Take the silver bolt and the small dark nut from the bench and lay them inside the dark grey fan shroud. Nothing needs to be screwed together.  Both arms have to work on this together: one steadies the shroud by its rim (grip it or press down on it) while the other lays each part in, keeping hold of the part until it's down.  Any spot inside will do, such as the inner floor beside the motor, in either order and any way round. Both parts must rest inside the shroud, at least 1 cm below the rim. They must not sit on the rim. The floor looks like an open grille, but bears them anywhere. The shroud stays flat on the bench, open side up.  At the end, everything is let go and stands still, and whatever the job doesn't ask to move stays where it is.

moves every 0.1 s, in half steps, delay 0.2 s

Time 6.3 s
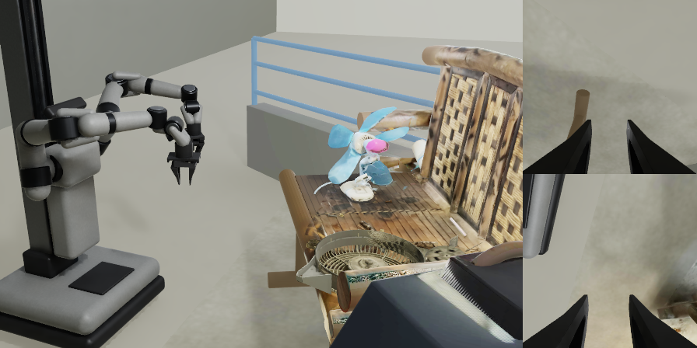C520 R439683712498600503600502499033e357625676 L436695817501600500472500596029e360625834

B519498495
B519498496
B520498496
B520498496
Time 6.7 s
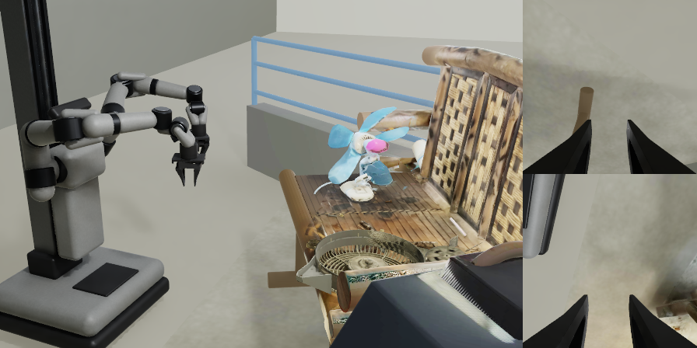C520 R443683709498600503600502498033e361625673 L441695813501600500473500596029e366625832

B520498495
B519498495
B519498496
B519499496
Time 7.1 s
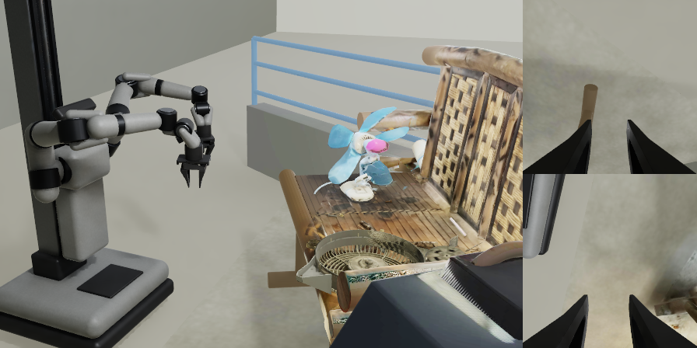C520 R447683706498600503600502497033e365625671 L446695810501600500474500596029e371625829

B519499495
B519499495
B519498495
B519498496
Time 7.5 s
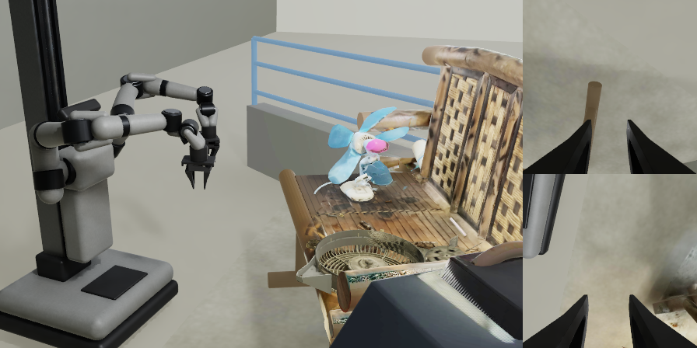C520 R451683703498600503600502496033e369625668 L452695807501600500475500597029e376625827

B520498496
B520498496
B520498495
B519498495
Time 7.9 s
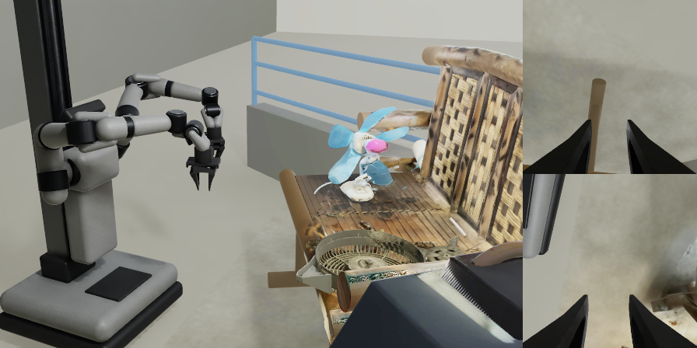C520 R456683699498600503600502495033e373625666 L457695803501600500475500597029e382625824

B519498496
B519498496
B519499495
B519499495
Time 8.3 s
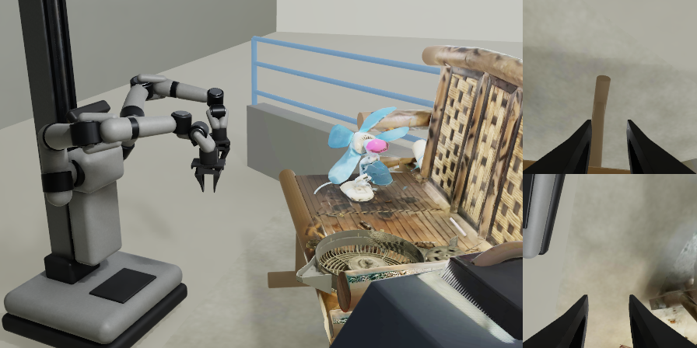C520 R460683696498600503600502494033e377625663 L462695800501600500476500597029e387625821

B520499495
B520498495
B520498496
B519498496
